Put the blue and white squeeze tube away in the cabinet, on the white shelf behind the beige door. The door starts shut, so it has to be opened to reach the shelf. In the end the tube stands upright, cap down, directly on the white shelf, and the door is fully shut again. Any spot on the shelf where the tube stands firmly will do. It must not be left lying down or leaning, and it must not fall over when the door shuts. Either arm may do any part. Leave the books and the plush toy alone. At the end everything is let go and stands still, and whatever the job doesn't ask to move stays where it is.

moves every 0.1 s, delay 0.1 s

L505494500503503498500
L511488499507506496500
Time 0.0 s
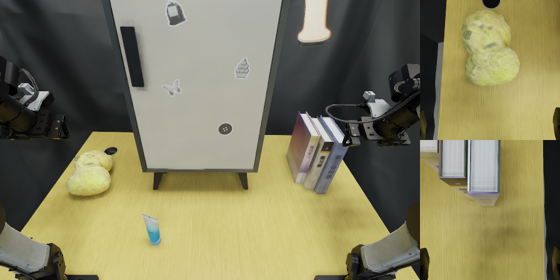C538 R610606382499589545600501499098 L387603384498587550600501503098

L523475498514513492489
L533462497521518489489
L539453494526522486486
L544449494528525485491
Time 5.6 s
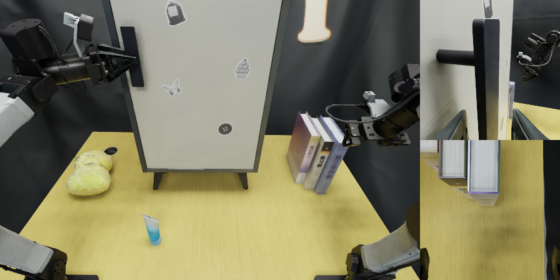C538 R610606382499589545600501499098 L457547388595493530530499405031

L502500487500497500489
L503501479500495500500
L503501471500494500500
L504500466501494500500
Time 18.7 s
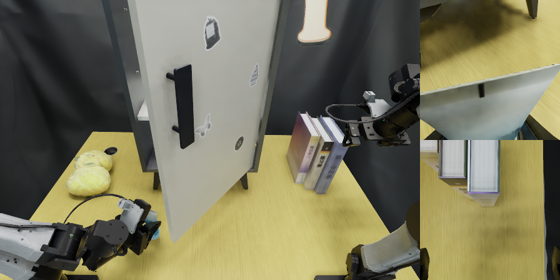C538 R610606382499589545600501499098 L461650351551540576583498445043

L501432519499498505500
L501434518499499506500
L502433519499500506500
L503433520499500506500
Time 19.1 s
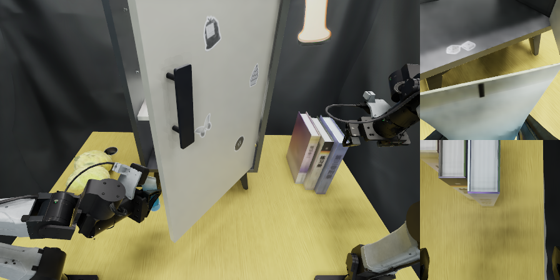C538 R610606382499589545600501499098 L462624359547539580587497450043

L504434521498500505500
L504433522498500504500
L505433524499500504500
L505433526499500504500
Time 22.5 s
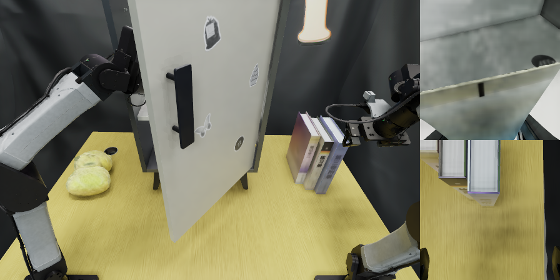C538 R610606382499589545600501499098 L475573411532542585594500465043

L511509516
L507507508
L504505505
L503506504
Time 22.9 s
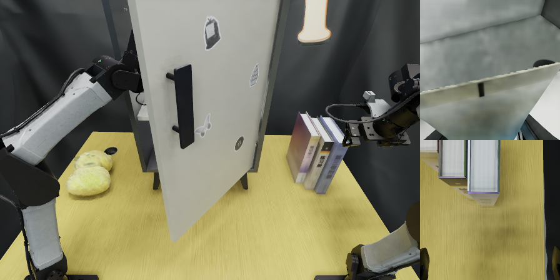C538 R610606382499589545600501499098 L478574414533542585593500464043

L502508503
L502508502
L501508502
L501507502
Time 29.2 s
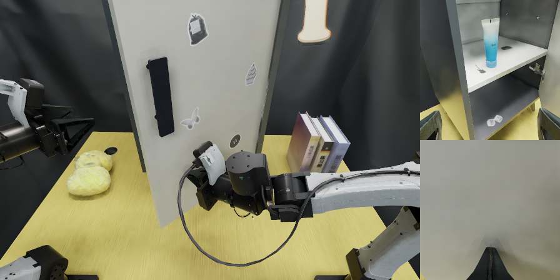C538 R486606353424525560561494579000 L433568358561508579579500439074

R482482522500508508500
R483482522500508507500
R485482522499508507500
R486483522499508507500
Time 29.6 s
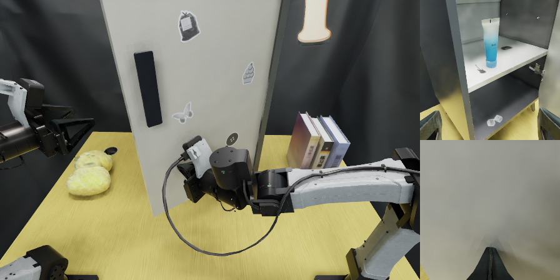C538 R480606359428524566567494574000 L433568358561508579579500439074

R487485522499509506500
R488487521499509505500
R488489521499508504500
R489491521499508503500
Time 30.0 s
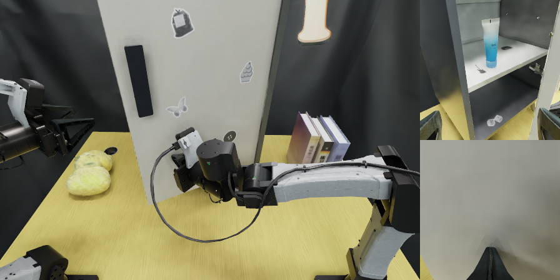C538 R476604366433521572573496569000 L433568358561508579579500439074

R490493522499508503500
R491495522499508502500
R492496522499508502500
R493496523499509501500
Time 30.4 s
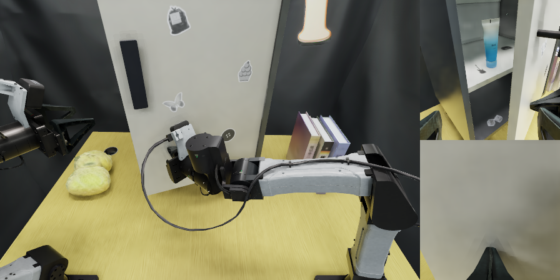C538 R473603373439520577578497563000 L433568358561508579579500439074

R493496523499509501500
R494496523498509501500
R495497523498508501500
R496497523498508501500
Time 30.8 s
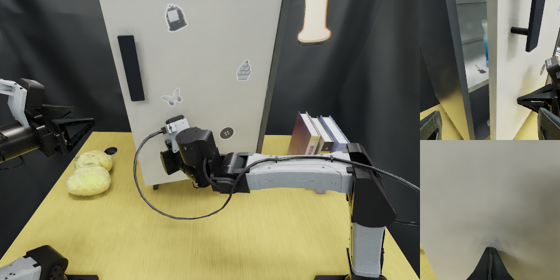C538 R471603380445519581583497556000 L433568358561508579579500439074

R496498523499508501500
R497498524499509501500
R497499524499509501500
R498499524498508500500
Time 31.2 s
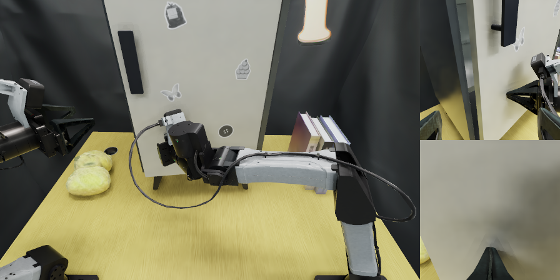C538 R469602388452519585587497550000 L433568358561508579579500439074

R499499524498507500500
R500500518498504500500
R501500513498503500500
R500501506
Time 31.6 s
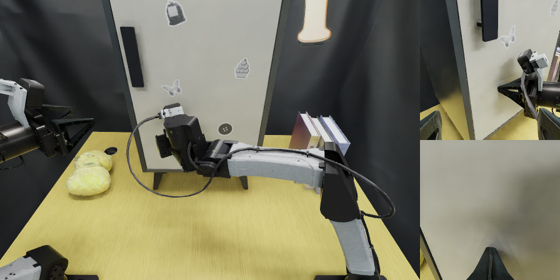C538 R469602395457519588590497544000 L433568358561508579579500439074

R499501505
R499501505
R499500505
R499501505
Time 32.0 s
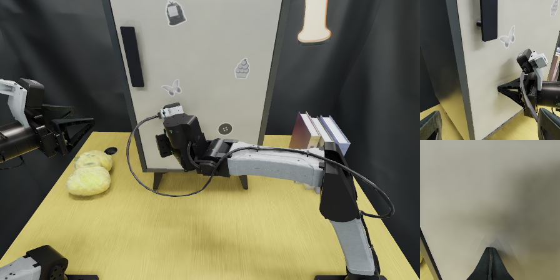C538 R469602395457520588590497544000 L433568358561508579579500439074

R499501505
R500501505
R500501505
R501501505
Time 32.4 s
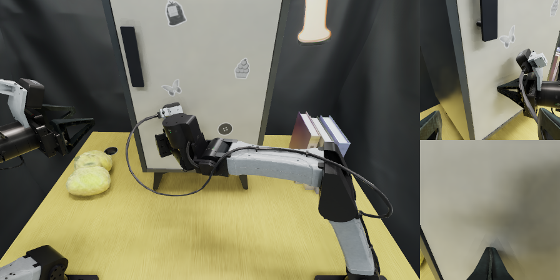C538 R469602395457520588590497544000 L433568358561508579579500439074

R501501504
R502501504
R502501504
R502501504
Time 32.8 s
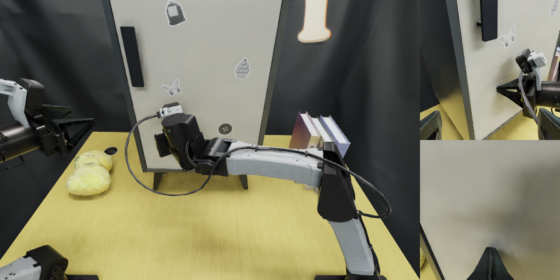C538 R468602395457520588590498544000 L433568358561508579579500439074

R507501495501499500514
R513501487501497500512
R525501469501492500536
R538494453501490500527
R536477445502487504531
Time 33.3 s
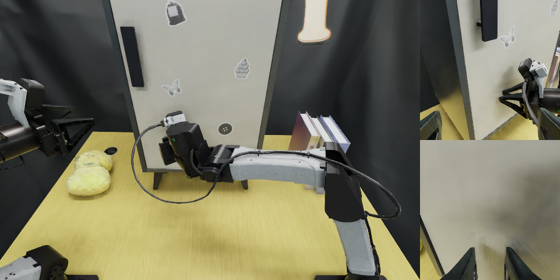C538 R473610392456524587589495546032 L433568358561508579579500439074

R527465444503486507517
R512467450503486508514
R504479458503488505506
R499489469502490502500
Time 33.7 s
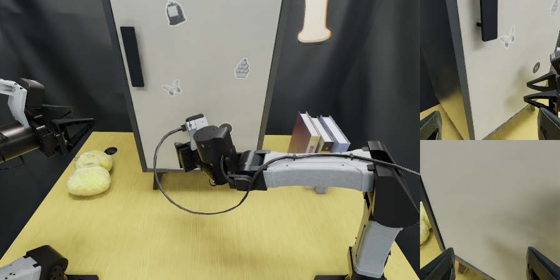C538 R484604381449521584585499552060 L433568358561508579579500439074

R497493475502492501500
R497490477502492501500
R497488478502493502500
R497488478502493501500
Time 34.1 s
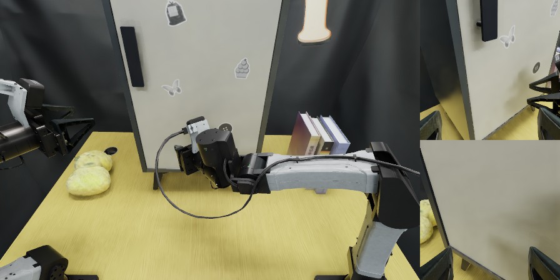C538 R484605381449522583585498553061 L433568358561508579579500439074

R498488478502493501500
R498488481501494502500
R500491489501496502500
R500496496
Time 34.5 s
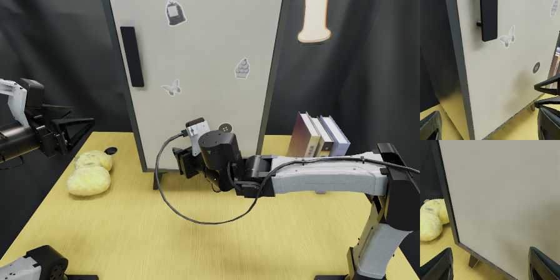C538 R483602376444520580582499557061 L433568358561508579579500439074

hold
R499504500
R499503500
R499503500
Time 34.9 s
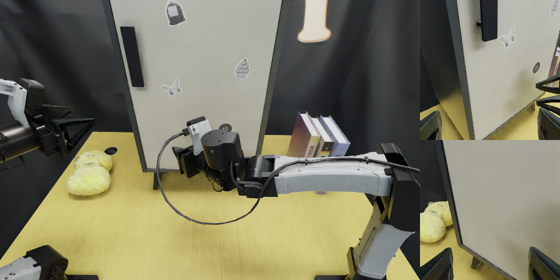C538 R483601375443519580581499558061 L433568358561508579579500439074

R499503500
R499502500
R499502501
R500502501
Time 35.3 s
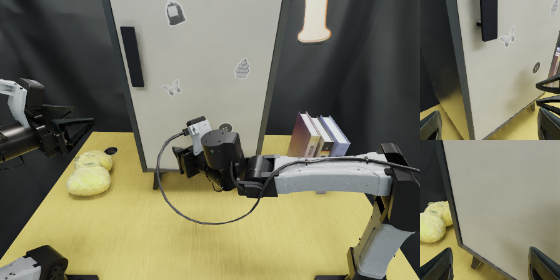C538 R483601375443519580581499558061 L433568358561508579579500439074

R499502500
R499502500
R500502500
R500502501
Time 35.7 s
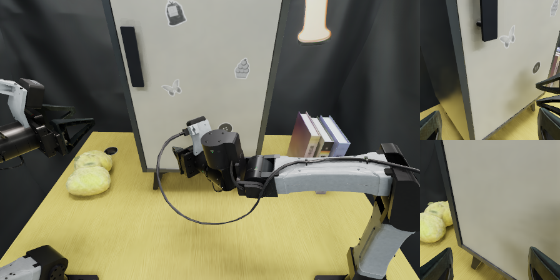C538 R483601375443519580581499558061 L433568358561508579579500439074

R500502501
R500502500
R500502501
R500502501
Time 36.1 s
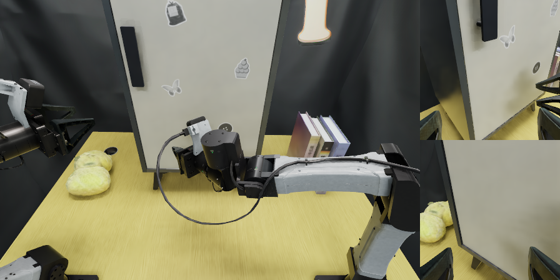C538 R483601375443519580581499558061 L433568358561508579579500439074

R500502500
R500502500
R500502500
R500502501
done
